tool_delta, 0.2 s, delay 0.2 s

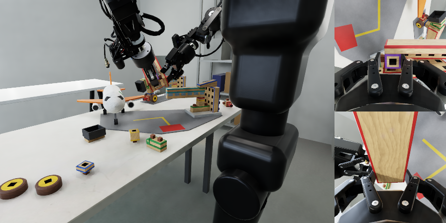R -10 87 764, -63 64 -45, 22 70 68, 64. L -52 95 729, 20 67 71, -34 -63 69, 42. Camera 296, 0 29 96, 100 0 0

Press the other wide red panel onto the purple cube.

R503500499495502496460 L495500500506500500458
